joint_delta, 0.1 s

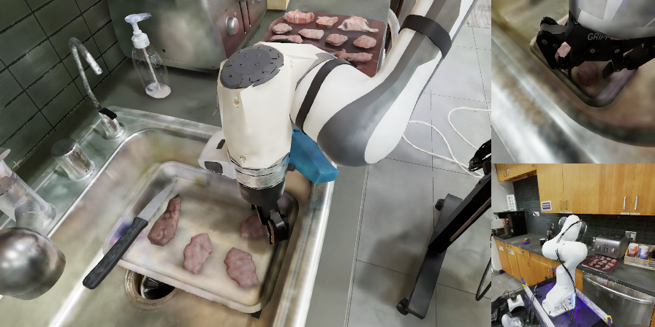R joints 39 60 17 -84 -22 140 7, 405 565 -106, -3 1 -100, 84 -55 -3, 75. Camera 252 797 422, 39 -49 -78, -83 -56 -7

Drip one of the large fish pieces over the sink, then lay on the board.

R512513491522491498504499
